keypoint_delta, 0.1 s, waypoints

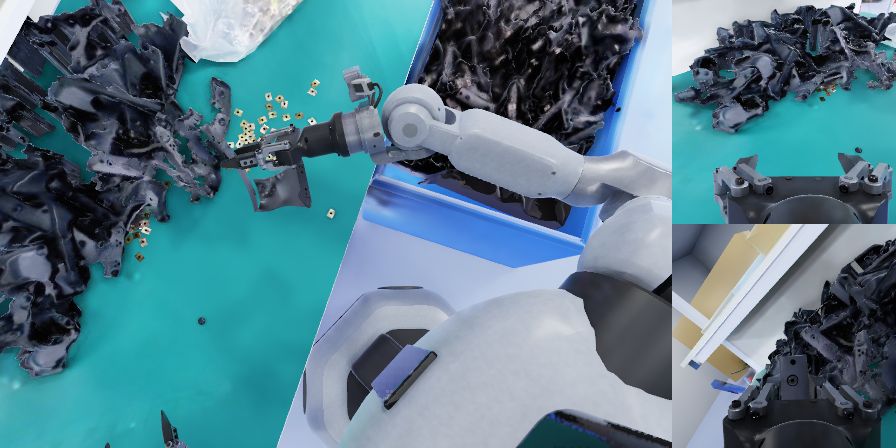R -167 732 258, -97 18 -16, 3 73 68, 31. L -298 773 -149, -40 59 70, 86 -2 51, 90. Camera 906, 0 98 21, 100 0 0

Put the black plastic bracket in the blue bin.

R501501501500521522499476479
